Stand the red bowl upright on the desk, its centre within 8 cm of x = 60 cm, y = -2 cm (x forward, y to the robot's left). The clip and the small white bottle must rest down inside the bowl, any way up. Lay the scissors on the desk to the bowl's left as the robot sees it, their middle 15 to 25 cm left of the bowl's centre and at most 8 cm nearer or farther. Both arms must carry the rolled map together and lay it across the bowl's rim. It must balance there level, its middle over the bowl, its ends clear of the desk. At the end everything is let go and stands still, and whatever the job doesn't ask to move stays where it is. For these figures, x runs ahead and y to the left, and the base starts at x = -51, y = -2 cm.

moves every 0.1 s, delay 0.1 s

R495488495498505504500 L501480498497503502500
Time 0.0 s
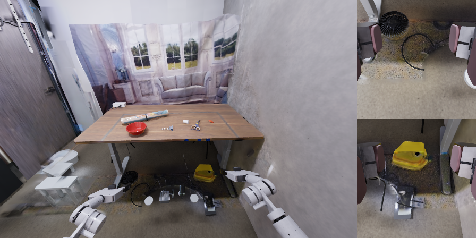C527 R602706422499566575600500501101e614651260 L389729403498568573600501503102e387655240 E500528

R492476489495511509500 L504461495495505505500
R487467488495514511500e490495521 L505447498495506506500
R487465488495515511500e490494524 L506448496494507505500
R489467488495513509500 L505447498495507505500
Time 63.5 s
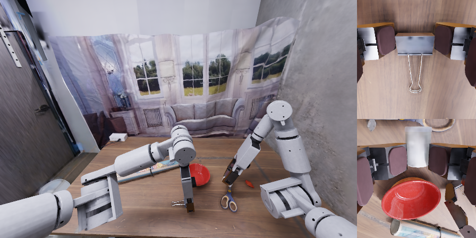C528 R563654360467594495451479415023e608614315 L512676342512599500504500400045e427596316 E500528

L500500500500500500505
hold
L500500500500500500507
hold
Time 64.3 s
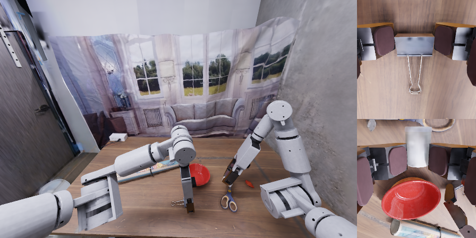C528 R563654360467594495451479415023e608614315 L512676342512599500504500400044e427597316 E500528

hold
L500500500500500500507
hold
hold
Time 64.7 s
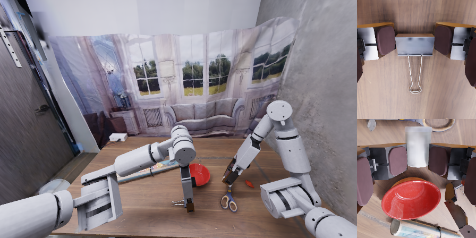C528 R563654360467594495451479415023e608614315 L512676342512599500504500400045e427597316 E500528

hold
hold
L500499500500500500505
hold
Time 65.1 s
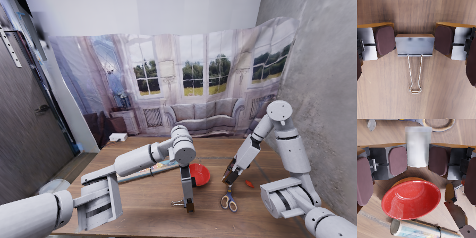C528 R563654360467594495451479415023e608614315 L512676342512599500504500400046e427597316 E500528

L500500500500500500506
hold
hold
hold
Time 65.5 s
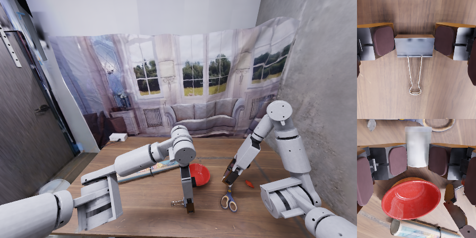C528 R563654360467594495451479415023e608614315 L512676342512599500504500400044e427597316 E500528

hold
L500500500500500500507
hold
L500500500500500500505
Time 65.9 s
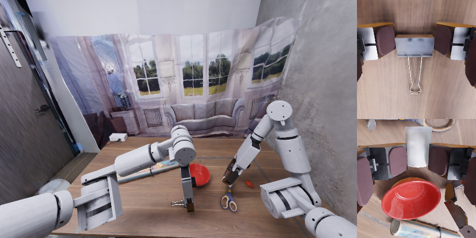C528 R563654360467594495451479415023e608614315 L512676342512599500504500400045e427597316 E500528

hold
hold
hold
hold
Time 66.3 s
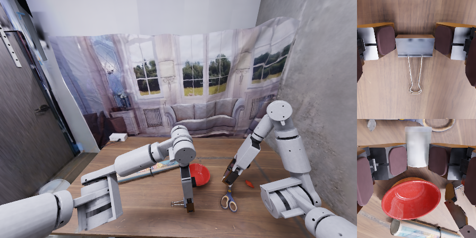C528 R563654360467594495451479415023e608614315 L512676342512599500504500400045e427597316 E500528

L500499500500500500506
hold
L500500500500500500505
hold
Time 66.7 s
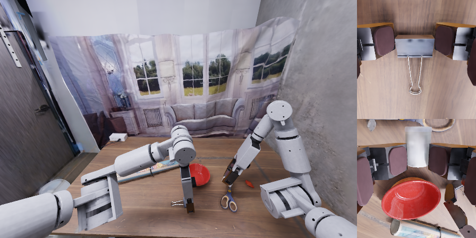C528 R563654360467594495451479415023e608614315 L512676342512599500504500400045e427597316 E500528

hold
hold
hold
L500500500500500500507
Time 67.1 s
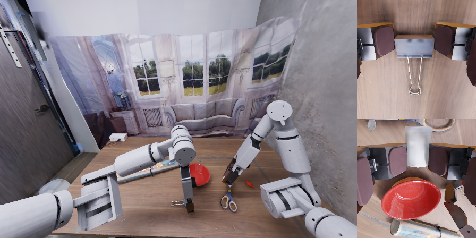C528 R563654360467594495451479415023e608614315 L512676342512599500504500400044e427597316 E500528

hold
L500500500500500500505
hold
hold
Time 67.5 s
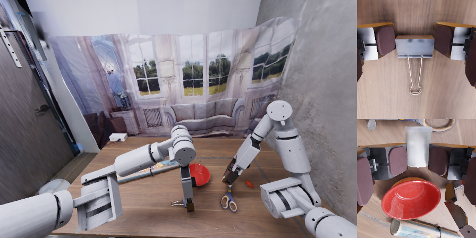C528 R563654360467594495451479415023e608614315 L512676342512599500504500400044e427597316 E500528

hold
hold
L500500500500500500507
hold
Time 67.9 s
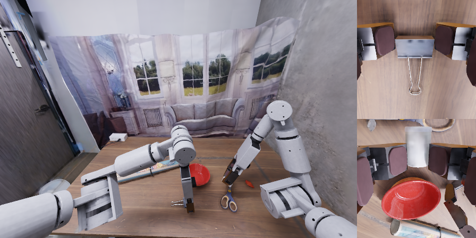C528 R563654360467594495451479415023e608614315 L512676342512599500504500400045e427597316 E500528

L500500500500500500506
hold
hold
hold
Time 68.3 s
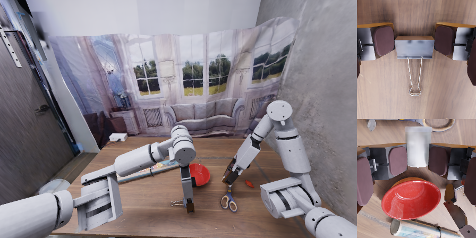C528 R563654360467594495451479415023e608614315 L512676342512599500504500400045e428596316 E500528

L500489500
L500479500501501500505
L501466501502502499500
L501456500502503499507
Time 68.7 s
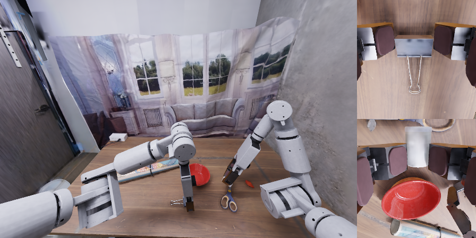C528 R563654360467594495451479415023e608614315 L512671342512599500503500400045e428594317 E500528

L501449501504506498500
L500446502506508497500
L500468502504505498500
L500491501
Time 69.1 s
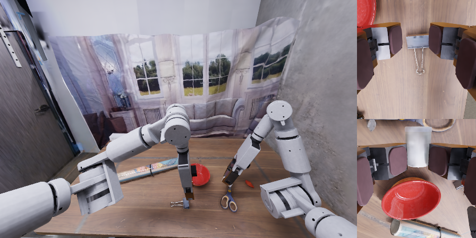C528 R563654360467594495451479415023e608614315 L512651342515599505495506400044e427584320 E500528

hold
hold
hold
hold
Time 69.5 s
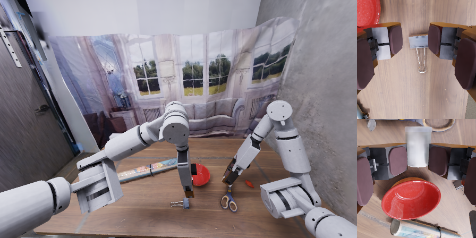C528 R563654360467594495451479415023e608614315 L512650342516599505494506400044e427583320 E500528

hold
hold
L499505500499498501531
L498511500499497501531
L498514499499497501510
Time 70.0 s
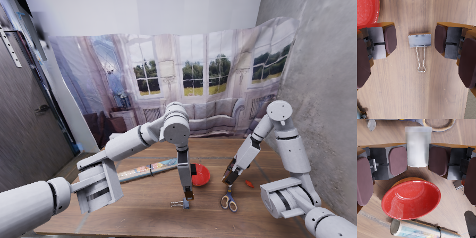C528 R563654360467594495451479415023e608614315 L512651342515599505496506400069e427583320 E500528

L499510499
L498510500499498502500
L497513500498498502500
L498514499498497501500
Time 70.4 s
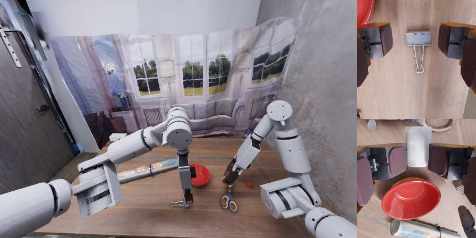C528 R563654360467594495451479415023e608614315 L511656342513599504499504400074e427586319 E500528

L498510499
L498510499499498501500
L497513500499498502500
L497514499499498502500
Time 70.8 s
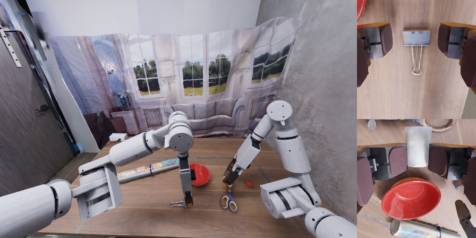C528 R563654360467594495451479415023e608614315 L510661342511599502503502400074e427588319 E500528

L499508499
L499509500499498501500
L499512500
L498514499499498501500
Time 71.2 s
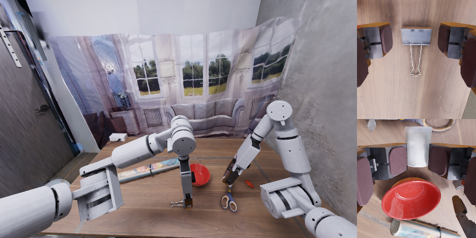C528 R563654360467594495451479415023e608614315 L509666342509600501505501400074e428589318 E500528

L499510499
L499510500
L500510500
L500511500
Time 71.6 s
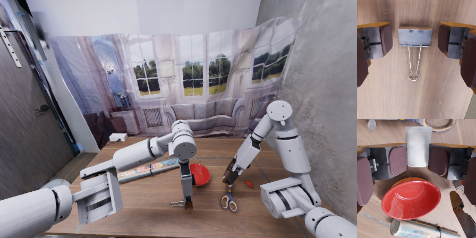C528 R563654360467594495451479415023e608614315 L509670341509600501507500400074e428592317 E500528

L500509500
L499508500e503509495
L499507500e504510495
L501507498
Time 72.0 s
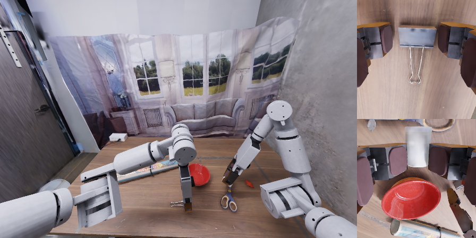C528 R563654360467594495451479415023e608614315 L508674342508600501507500400074e427595316 E500528

L501504499
L500503500
L500503500
L500502500500500500485
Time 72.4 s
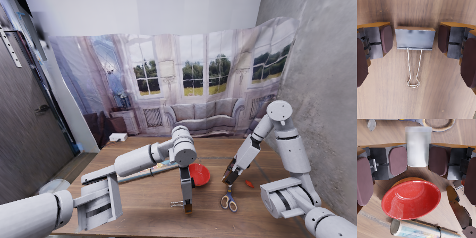C528 R563654360467594495451479415023e608614315 L509676341509600501507500400074e428596316 E500528

L500502500500500500485
L500501500500500500489
L500500500500500500488
hold
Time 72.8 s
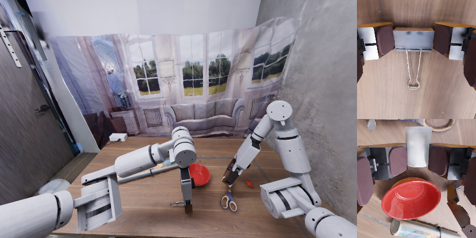C528 R563654360467594495451479415023e608614315 L509677341509600501507500400045e428597316 E500528

hold
hold
hold
hold
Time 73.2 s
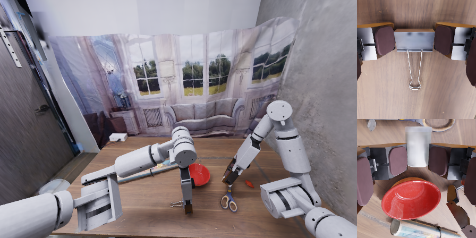C528 R563654360467594495451479415023e608614315 L509676341509600501507500400045e428597316 E500528

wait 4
L500496500
L500492500
L500488500
L500486500
L501491501
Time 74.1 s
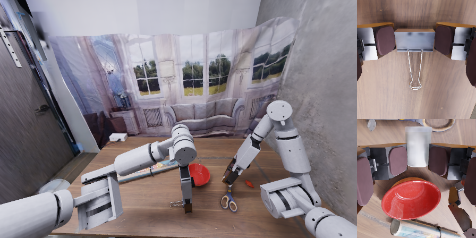C528 R563654360467594495451479415023e608614315 L508674341508600500507500400046e428595316 E500528

L500497501
hold
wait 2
L501491500
L500482500501501498500
